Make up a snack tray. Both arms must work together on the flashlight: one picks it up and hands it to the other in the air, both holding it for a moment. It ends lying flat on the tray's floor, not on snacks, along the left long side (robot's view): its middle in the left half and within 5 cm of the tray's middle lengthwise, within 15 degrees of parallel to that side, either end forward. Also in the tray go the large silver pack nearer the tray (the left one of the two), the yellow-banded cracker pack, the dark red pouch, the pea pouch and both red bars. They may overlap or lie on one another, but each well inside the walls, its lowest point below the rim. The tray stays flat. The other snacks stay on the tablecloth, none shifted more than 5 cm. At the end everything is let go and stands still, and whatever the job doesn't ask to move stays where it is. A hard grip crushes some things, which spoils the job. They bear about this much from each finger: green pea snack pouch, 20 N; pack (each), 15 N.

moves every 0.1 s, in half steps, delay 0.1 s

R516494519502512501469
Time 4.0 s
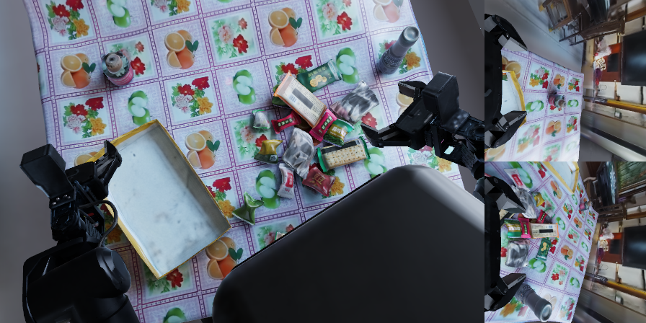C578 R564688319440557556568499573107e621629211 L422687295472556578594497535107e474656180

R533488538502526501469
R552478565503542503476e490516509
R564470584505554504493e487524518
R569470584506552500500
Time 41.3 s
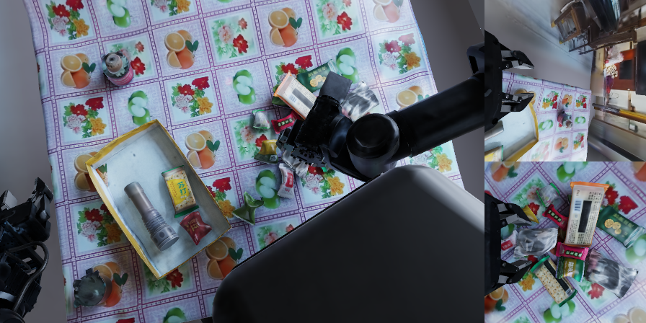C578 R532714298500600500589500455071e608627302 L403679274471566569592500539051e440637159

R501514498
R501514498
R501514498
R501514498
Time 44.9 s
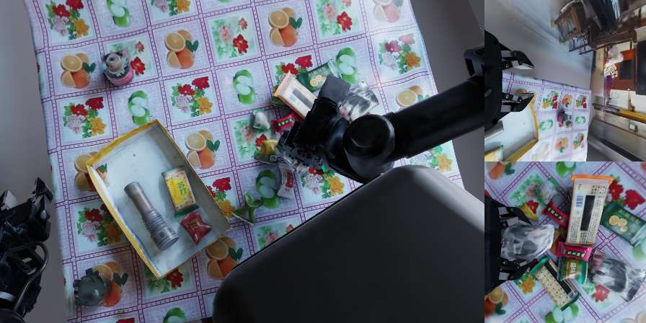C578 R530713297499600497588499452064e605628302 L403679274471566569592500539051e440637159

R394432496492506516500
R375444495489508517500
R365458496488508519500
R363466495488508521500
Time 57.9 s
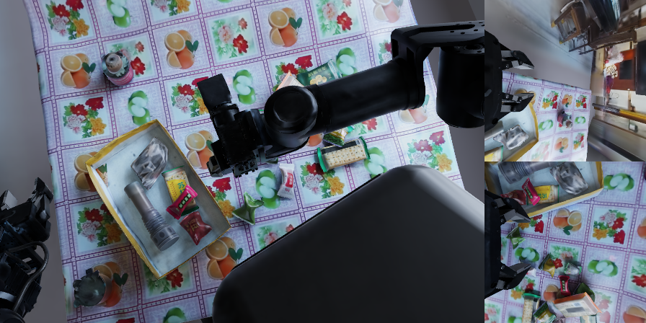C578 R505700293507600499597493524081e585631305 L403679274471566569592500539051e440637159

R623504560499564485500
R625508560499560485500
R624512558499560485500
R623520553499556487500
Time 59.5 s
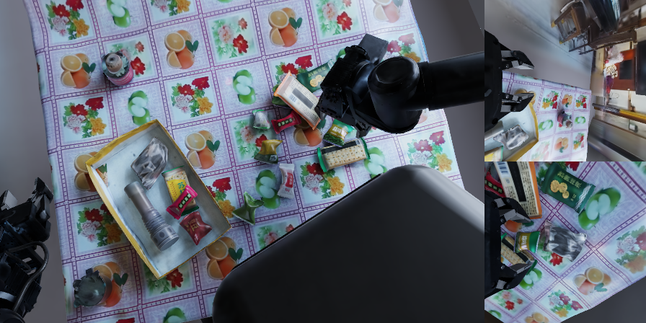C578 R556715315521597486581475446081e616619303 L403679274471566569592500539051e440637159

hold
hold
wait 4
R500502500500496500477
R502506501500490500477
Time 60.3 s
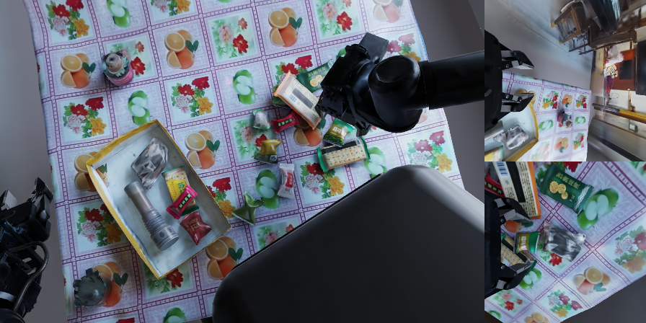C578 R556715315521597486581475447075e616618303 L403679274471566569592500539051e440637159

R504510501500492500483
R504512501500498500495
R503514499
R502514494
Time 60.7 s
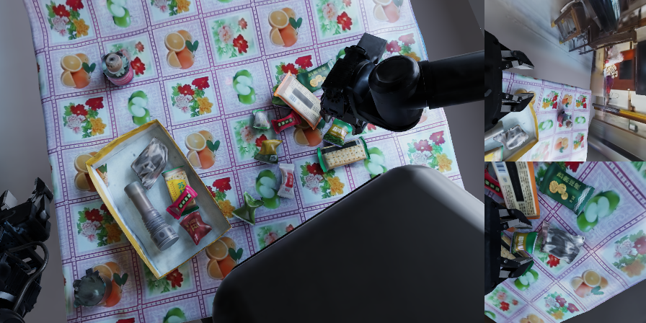C578 R557716316521597487582476449058e616618303 L403679274471566569592500539051e440637159

R503514493e493498508
R502514494e493496508
R502510501
R500510500
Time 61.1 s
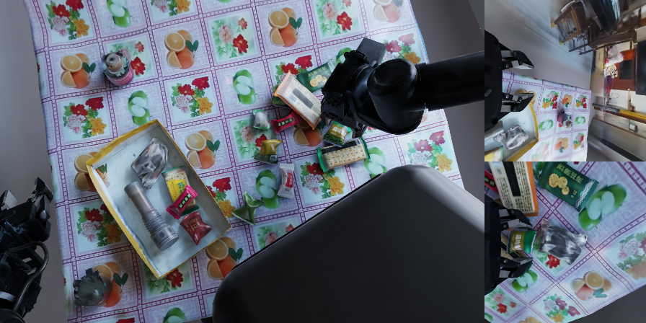C578 R558719315521597487582475449058e615618304 L403679274471566569592500539051e440637159

R501510498
R499506497
R500504496
R500502496
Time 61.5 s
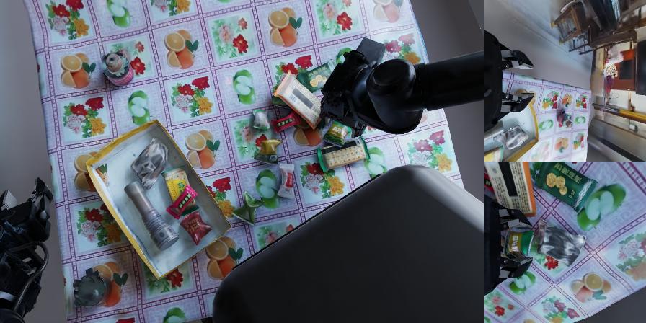C578 R558720315521597487582476449058e614619304 L403679274471566569592500539051e440637159

R500502496
R500502496
R501502496
hold
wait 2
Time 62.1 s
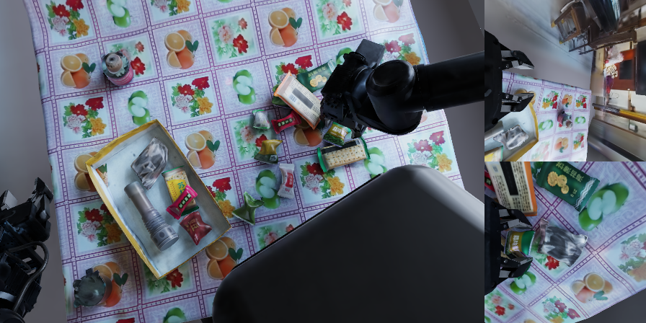C578 R558720314521597487583475449058e614619304 L403679274471566569592500539051e440637159

hold
R500500500500500500495
R500500500500500500495
R500500500500500500494
R500500500500500500494
R500500500500500500494
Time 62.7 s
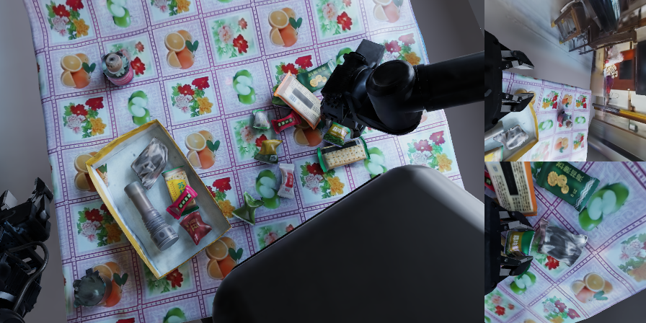C578 R558720314521597487583475449052e614619304 L403679274471566569592500539051e440637159

R500500500500500500494
R500500500500500500494
R500500500500500500495
R500500500500500500495
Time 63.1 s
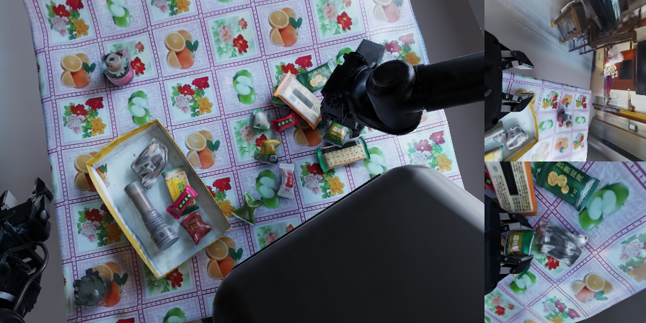C578 R558720314521597487583475449049e614619304 L403679274471566569592500539051e440637159

R500500500500500500507
hold
hold
hold
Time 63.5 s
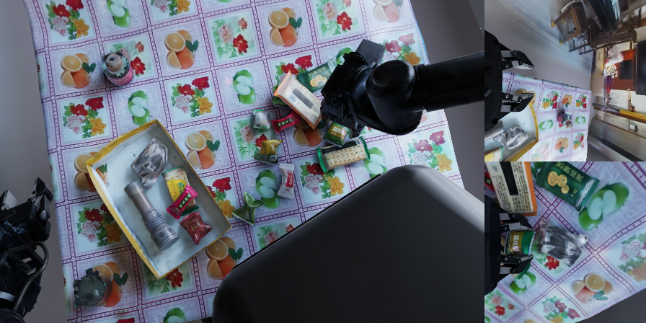C578 R558720314521597487583475449048e614619304 L403679274471566569592500539051e440637159

R497492501
R497486503
R480464503
R464446504
R427438494500502506500
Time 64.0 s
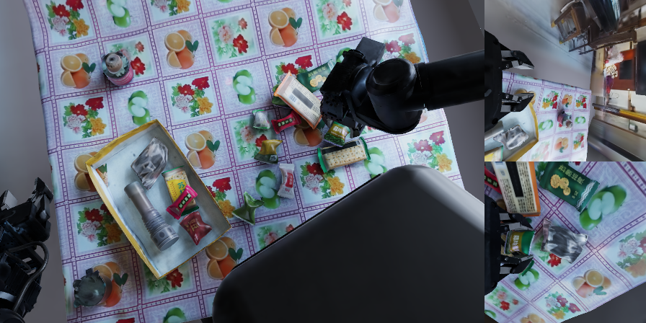C578 R555714314522596486582474450048e613619305 L403679274471566569592500539051e440637159

R403438485499504508500
R377446470496504511500
R366456464496504511500
R360466458495504513500e404526521
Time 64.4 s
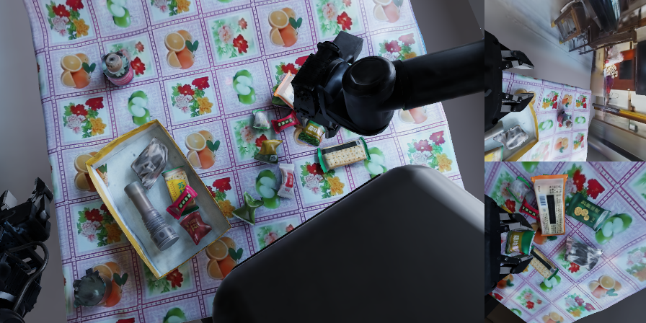C578 R535705308517597482581476447048e603622307 L403679274471566569592500539051e440637159

R360472458495504513500e397520519
R361478460496504511500
R361484456494504511500
R362492452494504511500
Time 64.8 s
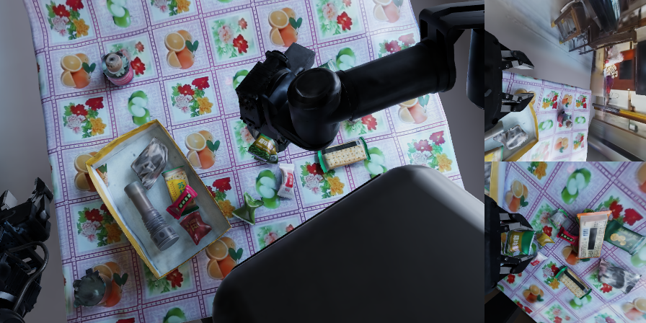C578 R508701299509597478581480445048e583628308 L403679274471566569592500539051e440637159

R362496452494506511500
R363506450494506511500
R365514451495506509500e382506466
R386522457495504507500e396502463
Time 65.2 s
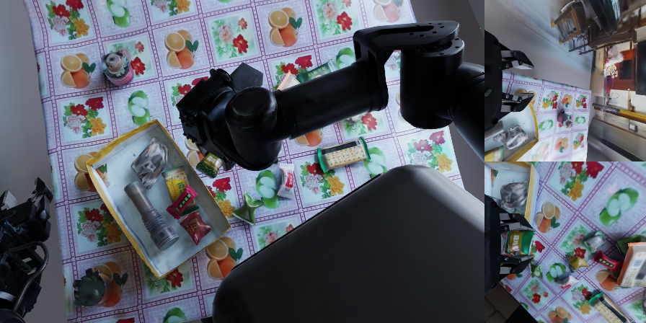C578 R482703289502596473579482442048e562632303 L403679274471566569592500539051e440637159

R405526468
R440536477499502504500
R468542483
R492538493
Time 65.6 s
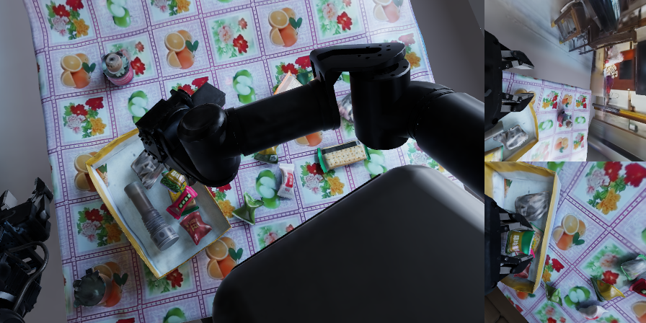C578 R468710285499596473579484441048e548633296 L403679274471566569592500539051e440637159

R498524495
R497512497
R498508499
R498504499
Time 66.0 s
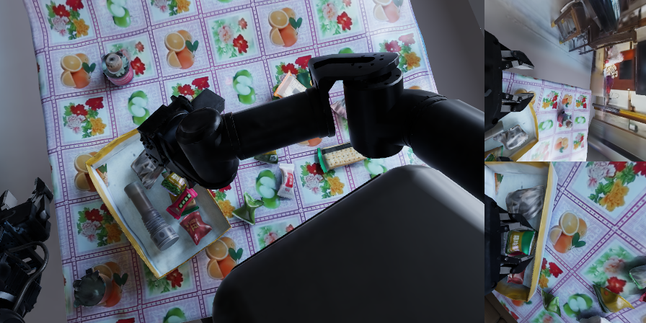C578 R468714285499596472579484441048e547634294 L403679274471566569592500539051e440637159

R499500497
R497498497
R497498497
hold
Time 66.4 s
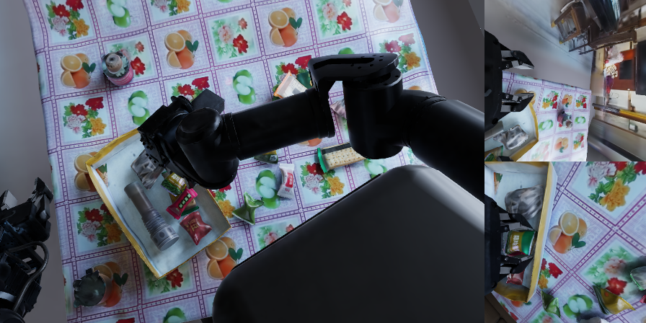C578 R468714285499596472579484441048e547634294 L403679274471566569592500539051e440637159

hold
hold
R500500500500500500514
R500500500500500500509
R500500500500500500506
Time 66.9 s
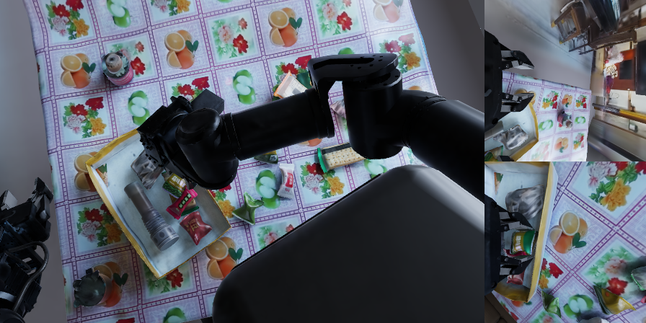C578 R468714285499596472579484441058e547634294 L403679274471566569592500539051e440637159

hold
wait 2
R499484502
R500468504
R516452521501478503500
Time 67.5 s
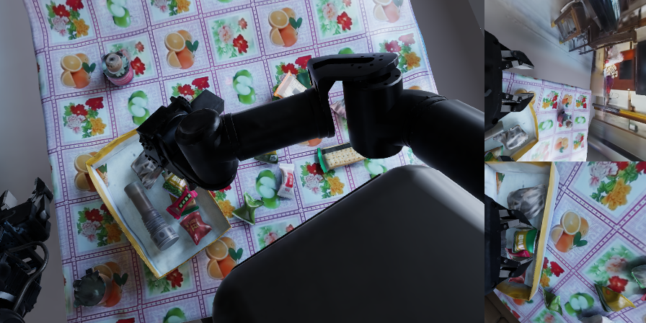C578 R468711284499596472579483441058e549633296 L403679274471566569592500539051e440637159

R530444533502458507500
R550454549505442508500
R562466551507430511500
R566478553507428511500
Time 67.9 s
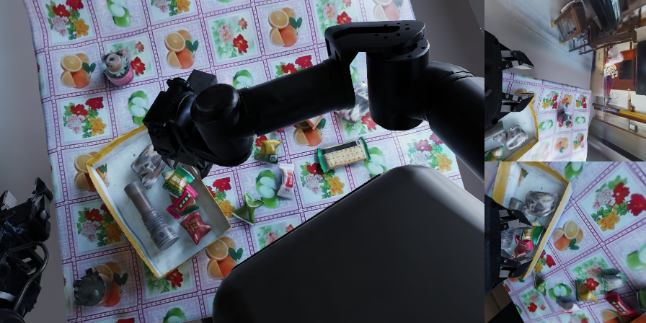C578 R476702289504596473597490479058e556627305 L403679274471566569592500539051e440637159

R563484549507430509500
R559488546507430509500
R556492545505430508500
R554496548507430509500
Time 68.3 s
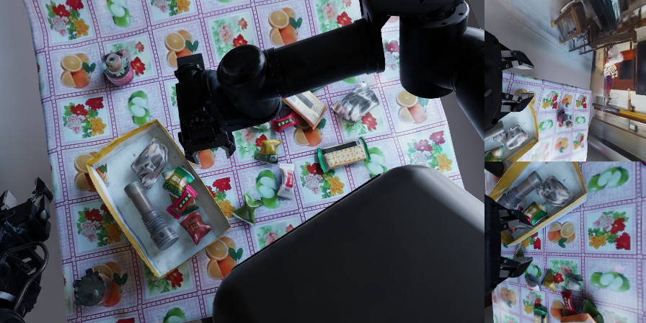C578 R488700295509597479595498531058e563620313 L403679274471566569592500539051e440637159

R552496548507430509500
R554496544505430508500
R552498543505430508500
R552500543507430509500
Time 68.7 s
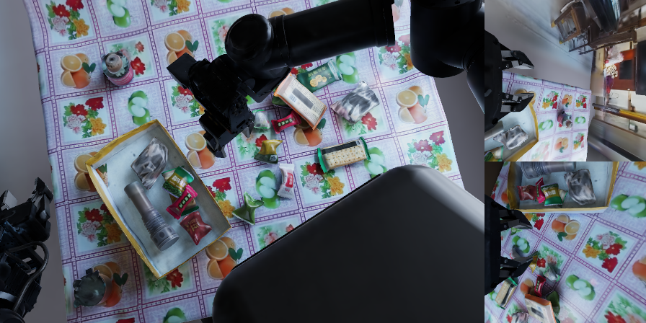C578 R498699302510599487565503576058e564613317 L403679274471566569592500539051e440637159

R551500541507430509500
R553502540505430510500
R553502535503428510500
R555504536503430510500
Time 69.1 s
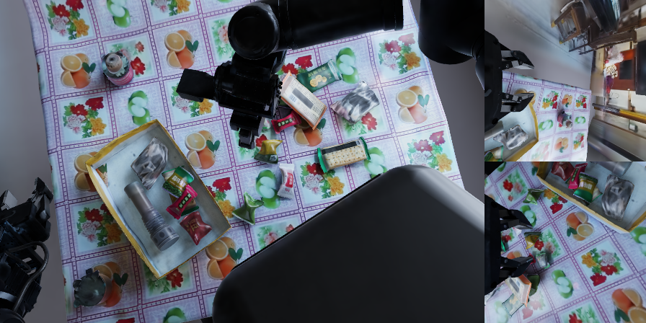C578 R509701310507600495518504598058e567609319 L403679274471566569592500539051e440637159

R556508532503428510500
R561516532503434510500
R563522532503436508500e561444521
R555528525505452504500e542456514
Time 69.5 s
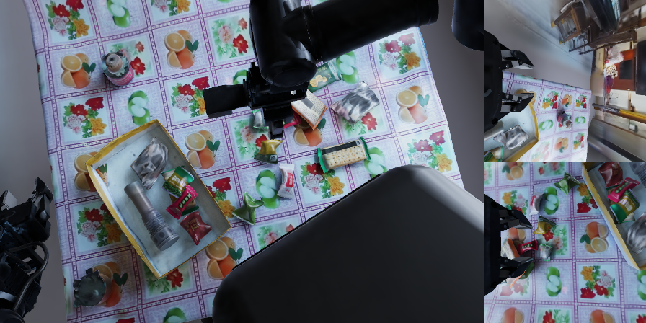C578 R518705315501600498471502596058e575605322 L403679274471566569592500539051e440637159

R540532519506468502500
R519526512502482501500
R512518507501494498500
R503506510
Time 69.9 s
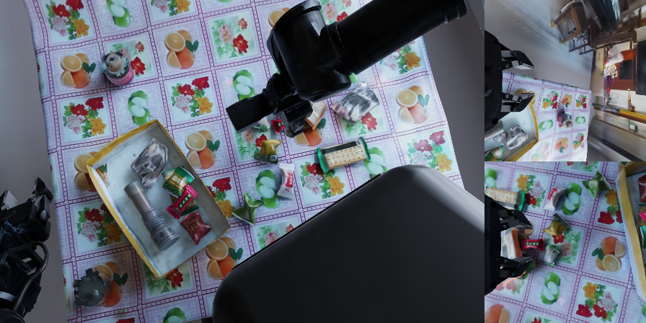C578 R524710317500600499457501590058e579601323 L403679274471566569592500539051e440637159

R500502506
R500502504
R500502504
R500500504
R500500504
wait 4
R501504503500498500481
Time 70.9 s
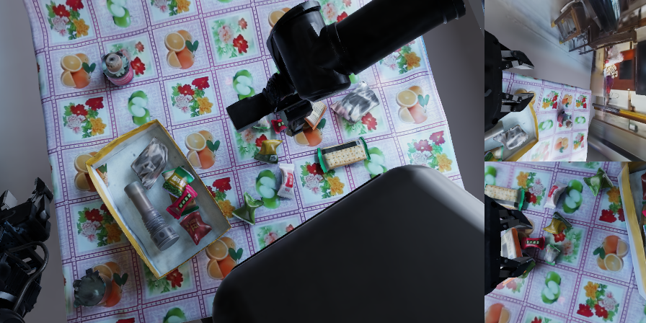C578 R523710317500600500457500590058e579601323 L403679274471566569592500539051e440637159

R503510503500498500481
R503512499500500500487
R501512498
R500512496
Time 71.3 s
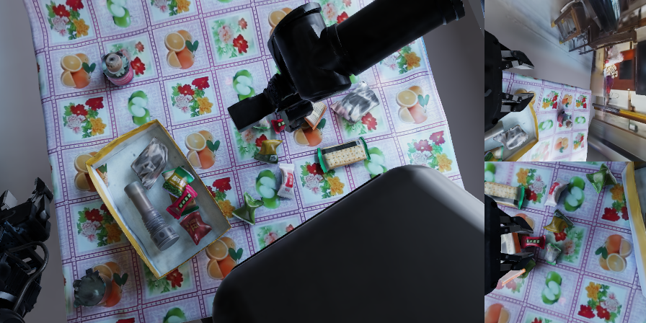C578 R524712318500600501456499590040e579601323 L403679274471566569592500539051e440637159

R499512497
R499512497
R499512497
R500514496
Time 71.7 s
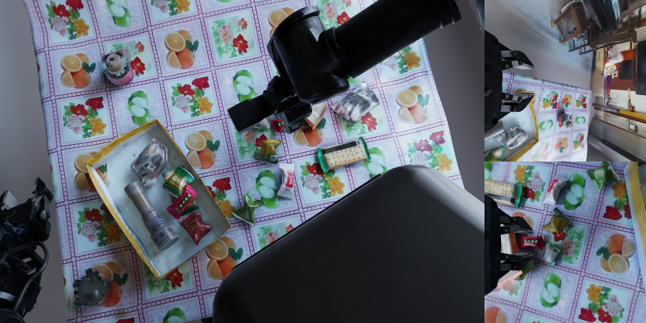C578 R524715318500600501456499590040e579603322 L403679274471566569592500539051e440637159

R500514496
R501512498
R499512497
R499512497
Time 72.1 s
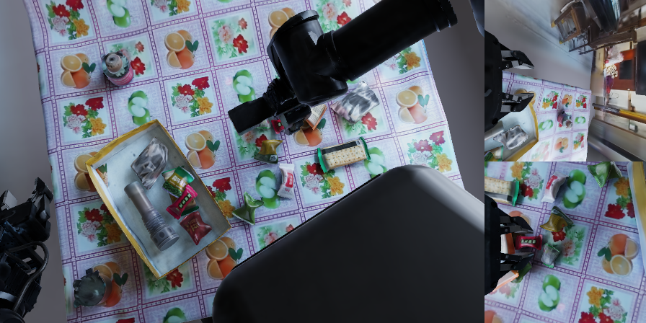C578 R524717318500600501456499590040e578604322 L403679274471566569592500539051e440637159

R500514496
R501514498
R501514498
R499512497
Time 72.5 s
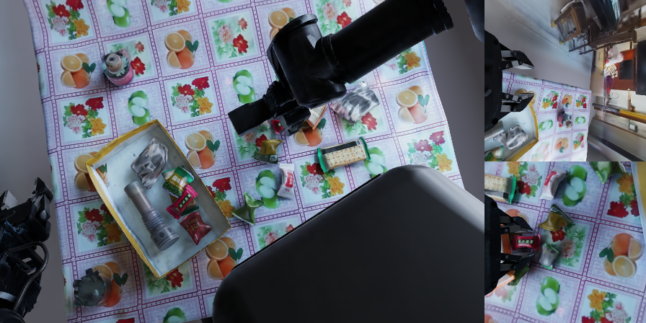C578 R524719318500600501456499590040e577605322 L403679274471566569592500539051e440637159

R500512496
R500508496
R499504497
R499500497
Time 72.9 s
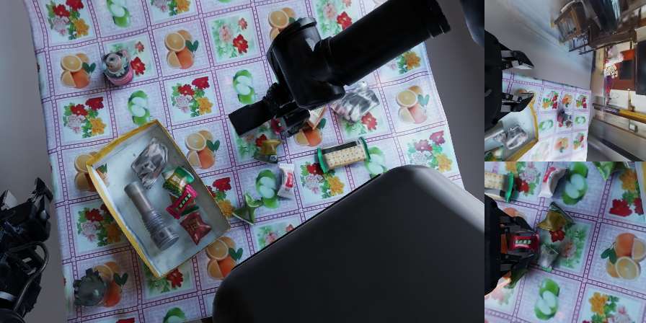C578 R524721318500600501456500590040e577606321 L403679274471566569592500539051e440637159

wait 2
R499500497499498502495
R499500497500498500495
R503500499498500499495
R500498500500500500495
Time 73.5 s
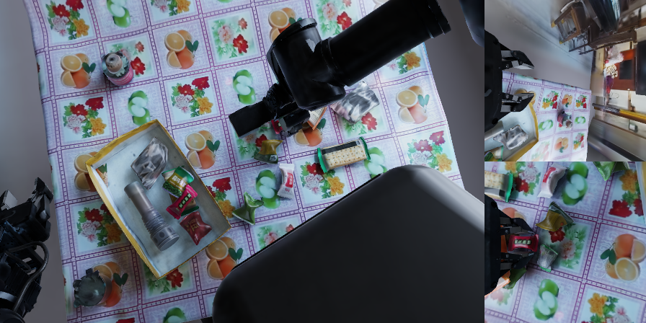C578 R524721317500600500456500590035e577606321 L403679274471566569592500539051e440637159

R499498502500500500495
R499500502500500500495
R500500500500500500495
R500500500500500500495
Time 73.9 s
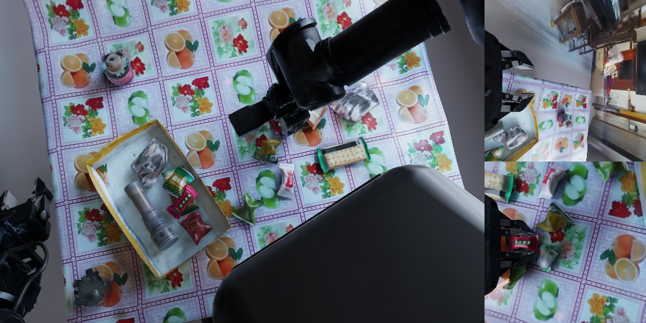C578 R524721318500600500456500590029e577606321 L403679274471566569592500539051e440637159

R500500500500500500495
R500500500500500500495
R500500500500500500495
R500500500500500500495
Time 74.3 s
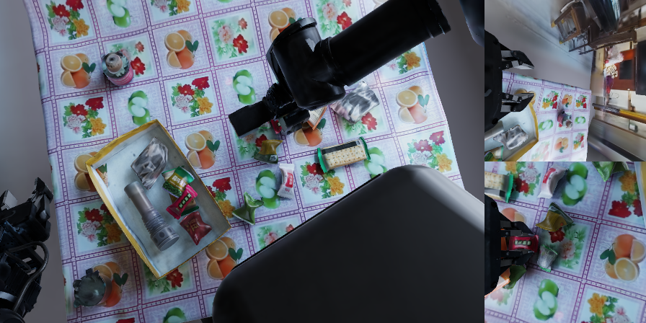C578 R524721318500600500456500590025e577606321 L403679274471566569592500539051e440637159

R500500500500500500495
R500500500500500500507
hold
hold
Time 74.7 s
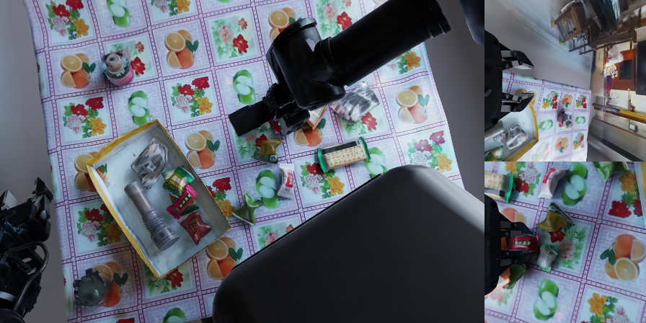C578 R524721318500600500456500590025e577606321 L403679274471566569592500539051e440637159

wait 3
R498498495
R496496488
R496484488
R495472492
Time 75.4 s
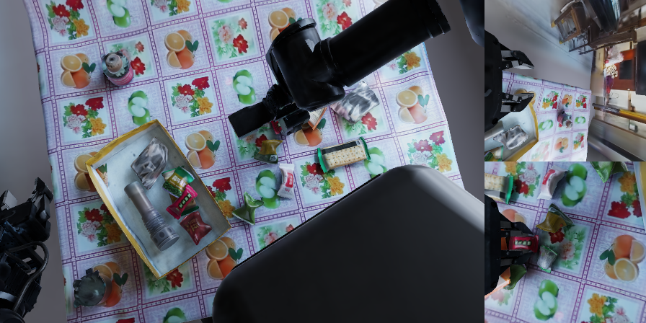C578 R524720316500600500456500590025e577605322 L403679274471566569592500539051e440637159

R494454498
R493442502501504503500
R470434478500514504500
R451430454500520504500
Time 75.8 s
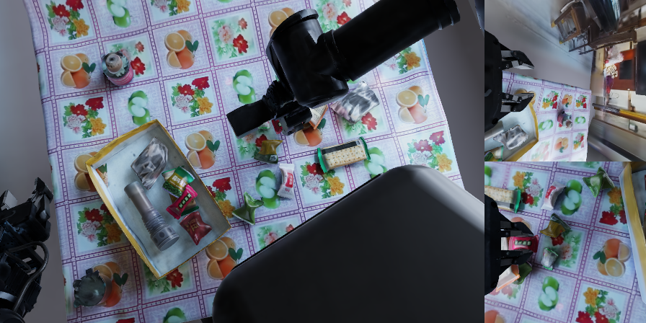C578 R523710314500600501461500592025e577604322 L403679274471566569592500539051e440637159

R424444420497528507500
R412460400497536507500
R407480390495542509500
R407490385493546508500
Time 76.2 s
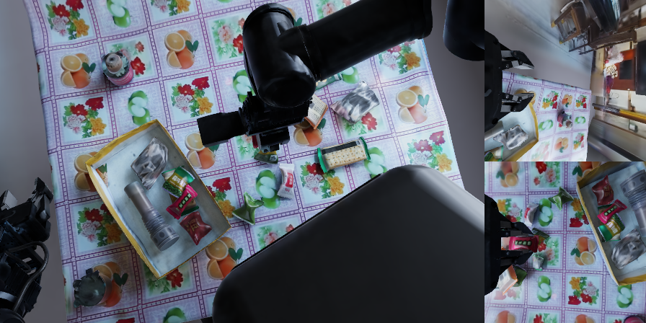C578 R507700299495600502483497599025e570613318 L403679274471566569592500539051e440637159

R406500381493550508500
R405506383493550506500
R415518386494544504500
R418526390496540505500
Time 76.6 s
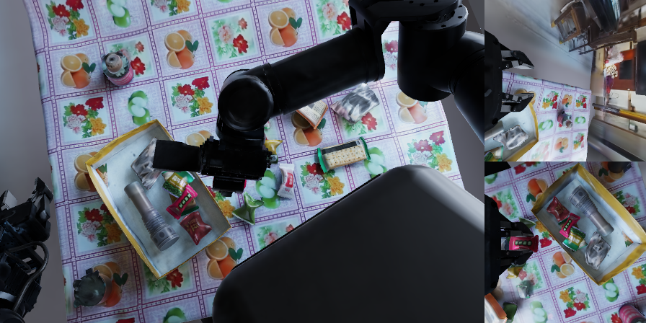C578 R488700278491600502520500598025e560625308 L403679274471566569592500539051e440637159

R431534399494532504500
R443538412495524502500
R464540443497518501500
R476540457497510501500
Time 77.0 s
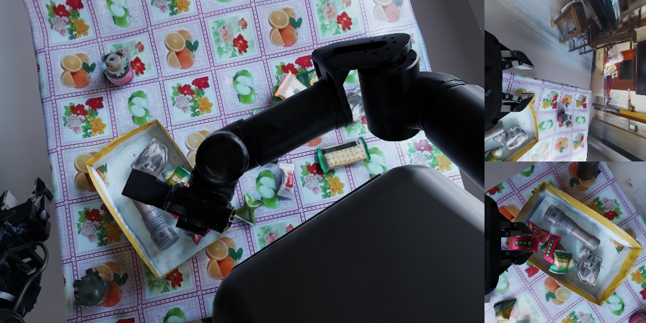C578 R476707262488599502538503592025e552633298 L403679274471566569592500539051e440637159

R489534479500506500500
R496526488
R500516496e495496502
R501510498e496494505
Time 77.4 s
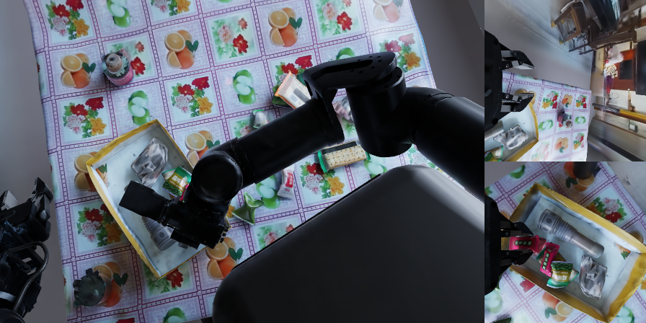C578 R475712259488599502541503591025e550635295 L403679274471566569592500539051e440637159

hold
hold
hold
hold
R498500499499502502517
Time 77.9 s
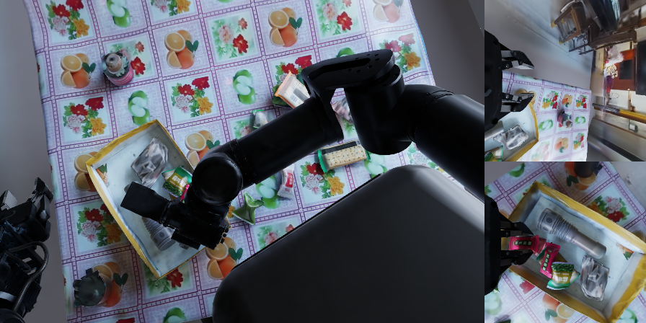C578 R475713259488599502541503591025e549635295 L403679274471566569592500539051e440637159

R498500499499502502517
R503500499500500500513
hold
hold
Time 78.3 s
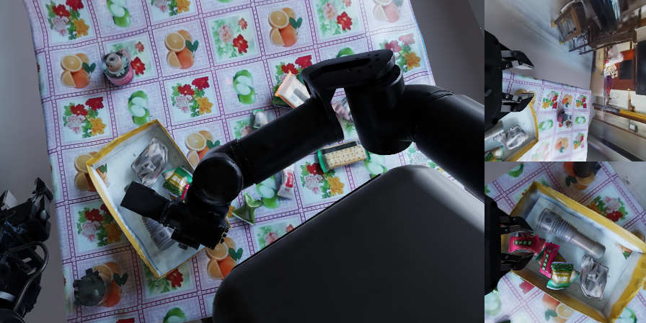C578 R474713259488599503541503591041e549635295 L403679274471566569592500539051e440637159

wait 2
R502482501
R502466501
R512434509
R523410517
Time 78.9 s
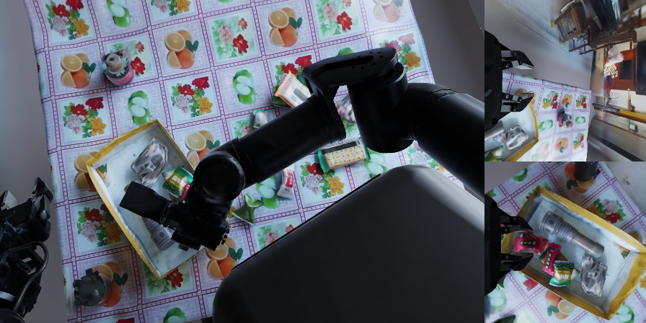C578 R476706259489599502541503591041e553633298 L403679274471566569592500539051e440637159

R553410546
R583420568503500503500e586448578
R607456590506502502500e610440576
R616480600506500500500
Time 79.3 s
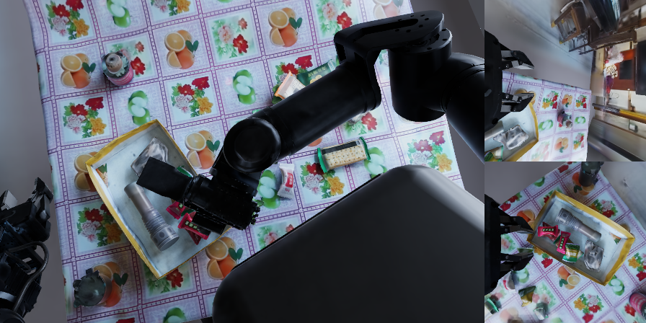C578 R491691269487599503541503591041e568627308 L403679274471566569592500539051e440637159

R624502601
R621510597504502500500
R611504585
R602494571
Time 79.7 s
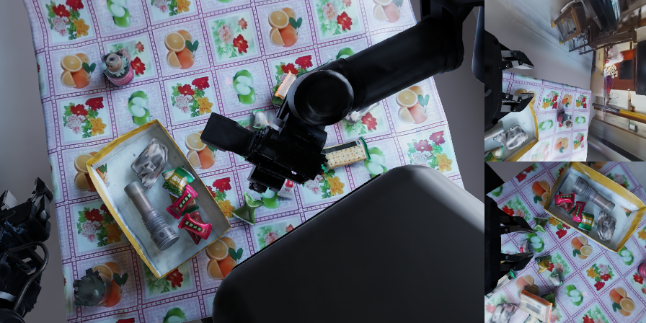C578 R515692287487599505541501591041e591617315 L403679274471566569592500539051e440637159

R576486553
R556484543
R533488525
R520492516
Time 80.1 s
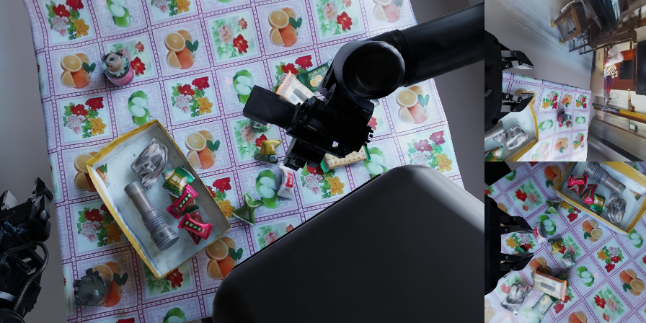C578 R527690296488599505541500591041e604610314 L403679274471566569592500539051e440637159

R506496507
R500498504
hold
hold
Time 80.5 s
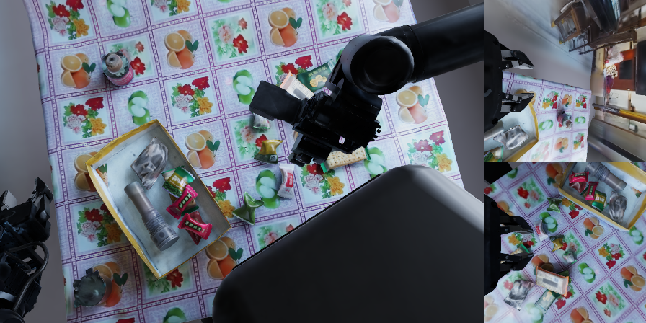C578 R528689296488599505541500591041e606609314 L403679274471566569592500539051e440637159

hold
hold
hold
hold
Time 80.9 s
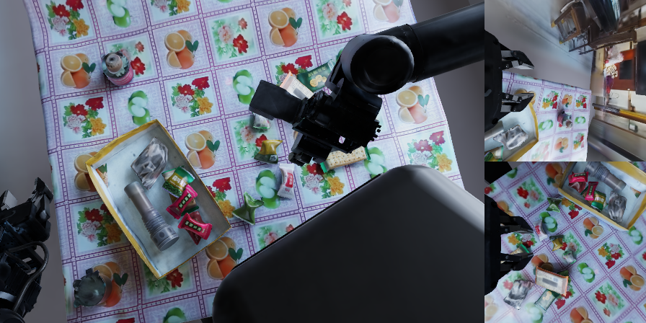C578 R528689296488599505541500591041e606609314 L403679274471566569592500539051e440637159

hold
hold
hold
hold
